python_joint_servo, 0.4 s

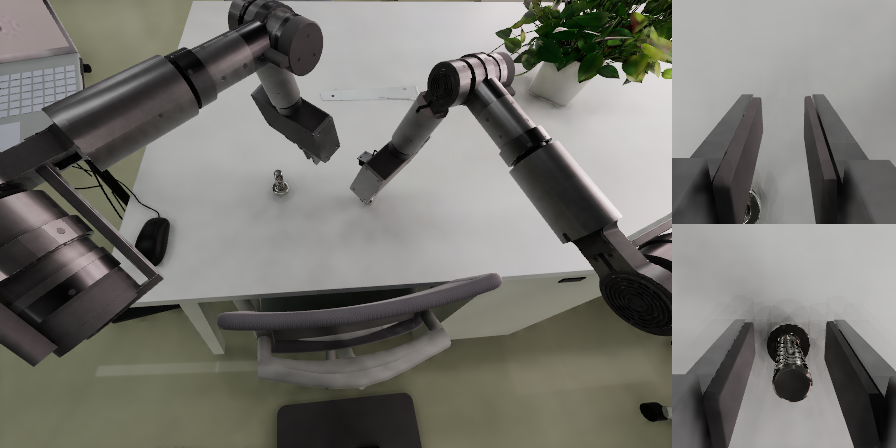R joints 154 -105 -106 -36 13 86 -22, 606 -38 40, 19 18 -96, 69 -73 1, 27. L joints -145 -101 145 -47 -39 74 1, 668 79 86, 19 -24 -95, -73 -68 2, 15. Camera 207 97 560, 52 -9 -85, -10 -99 5
right.servo_j([2.690, -1.833, -1.848, -0.621, 0.233, 1.499, -0.380])
right.gripper.move(0.027)
left.servo_j([-2.535, -1.769, 2.533, -0.814, -0.687, 1.292, 0.011])
left.gripper.move(0.015)

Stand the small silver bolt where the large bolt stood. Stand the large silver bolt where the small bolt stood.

right.servo_j([2.687, -1.833, -1.850, -0.644, 0.232, 1.512, -0.369])
right.gripper.move(0.028)
